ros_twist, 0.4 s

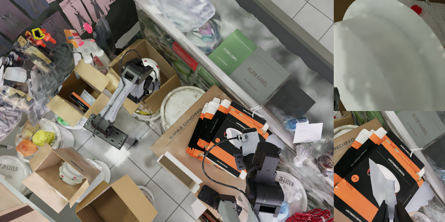R 227 -212 331, 51 23 -83, 66 -72 21, 8. L 368 355 -244, 58 33 -74, -64 -38 -67, 97. Camera 53 2 1219, 15 9 -98, 52 -85 0

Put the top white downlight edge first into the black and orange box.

right_twist: {linear: {x: -0.203, y: 0.155, z: 0.074}, angular: {x: 0.38, y: 0.00, z: 0.70}}
right_gripper: {position: 0.000}
left_twist: {linear: {x: -0.001, y: 0.000, z: -0.001}, angular: {x: 0.00, y: -0.02, z: 0.00}}
left_gripper: {position: 0.098}
